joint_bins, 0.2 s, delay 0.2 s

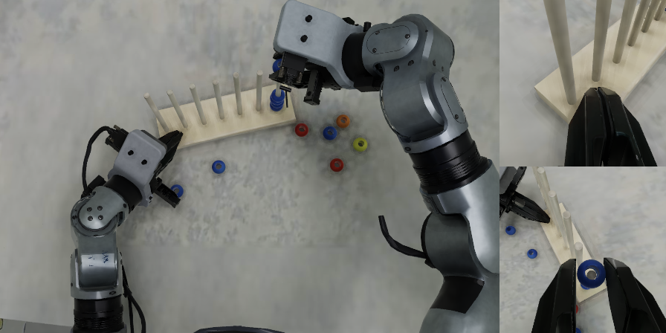R joints -90 -35 37 33 18 41 75, 378 -15 192, 13 69 -71, 98 -20 -2, 18. L joints -15 12 9 -9 8 30 -43, 325 121 24, 75 -49 -44, -56 -83 -2, 0. Camera 153 10 844, 16 1 -99, 5 -100 0

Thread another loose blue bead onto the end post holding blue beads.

130 129 128 128 128 127 127 14 128 128 129 127 128 129 129 0
